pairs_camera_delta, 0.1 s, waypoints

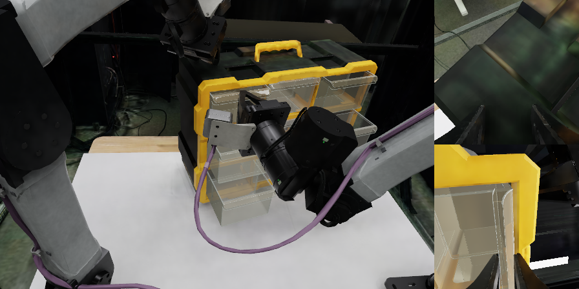R 49 -80 546, -32 -71 63, 13 -69 -71, 11. L -22 -168 587, 24 26 94, 90 30 -32, 36. Camera 554, 5 -79 -61

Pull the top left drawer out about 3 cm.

R: position x=+9 y=+11 z=-9 rotation rx=-0.7 ry=+0.6 rz=-0.5 grip=-4 | L: position x=-4 y=+19 z=+2 rotation rx=-4.4 ry=-1.3 rz=+2.3 grip=-1
